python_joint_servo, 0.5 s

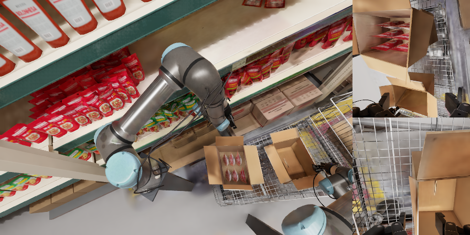R joints 52 23 65 -183 -71 -76, 558 -501 -613, 29 20 -94, -62 78 -3, 50. L joints 66 -15 100 -179 -124 29, 515 96 -305, -15 -54 -83, 78 45 -44, 87. Camera 79 26 771, 27 37 -89, 45 -86 -23
right.servo_j([0.901, 0.394, 1.127, -3.202, -1.231, -1.328])
right.gripper.move(0.050)
left.servo_j([1.155, -0.268, 1.737, -3.130, -2.163, 0.507])
left.gripper.move(0.087)

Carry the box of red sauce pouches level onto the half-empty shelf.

left.servo_j([1.146, -0.116, 1.718, -3.237, -2.222, 0.565])
